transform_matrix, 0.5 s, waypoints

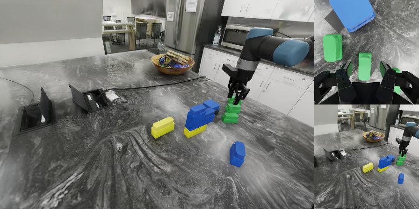R 417 -182 74, -1 1 -100, 53 -85 -1, 54. Camera 431 499 424, 43 -70 -58, -84 -54 4
matrix: 0.847 0.532 -0.008 0.417 0.532 -0.847 0.007 -0.182 -0.003 -0.010 -1.000 0.074; gripper: 0.054

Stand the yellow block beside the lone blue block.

matrix: 0.672 0.741 -0.008 0.564 0.741 -0.672 0.003 -0.071 -0.003 -0.008 -1.000 0.125
